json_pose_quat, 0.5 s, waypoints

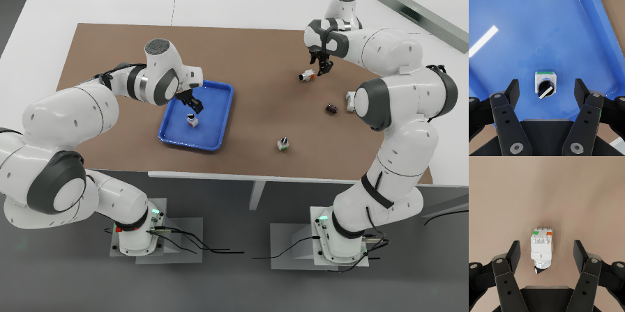R 637 -317 62, 0 -1 -100, -92 -38 1, 68. L 386 198 108, 7 -14 -99, -63 -78 6, 66. Camera -202 12 1022, 39 1 -92, 4 -100 0
{"right": {"position": [0.637, -0.317, 0.062], "rotation": [0.004, 0.831, -0.556, -0.001], "gripper": 0.068}, "left": {"position": [0.386, 0.198, 0.108], "rotation": [0.053, 0.941, -0.330, 0.054], "gripper": 0.066}}

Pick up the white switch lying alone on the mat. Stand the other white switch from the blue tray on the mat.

{"right": {"position": [0.642, -0.315, 0.061], "rotation": [0.000, 0.829, -0.559, 0.000]}, "left": {"position": [0.372, 0.208, 0.108], "rotation": [0.065, 0.939, -0.333, 0.058]}}
